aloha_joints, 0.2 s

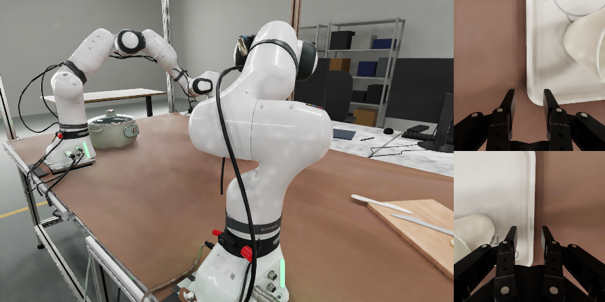R joints 27 53 8 -73 2 133 44, 636 -71 54, 2 18 -98, -23 -96 -18, 36. L joints -14 43 -10 -91 -4 134 -4, 642 245 52, -5 -17 -98, -24 -96 18, 36. Camera -379 -819 469, 68 66 -33, 70 -72 0
[-0.241, 0.758, -0.175, -1.588, -0.073, 2.344, -0.065, 0.41, 0.473, 0.929, 0.143, -1.269, 0.038, 2.313, 0.771, 0.40]

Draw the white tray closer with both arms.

[-0.250, 0.772, -0.171, -1.564, -0.069, 2.348, -0.080, 0.41, 0.489, 0.939, 0.126, -1.245, 0.022, 2.314, 0.793, 0.41]
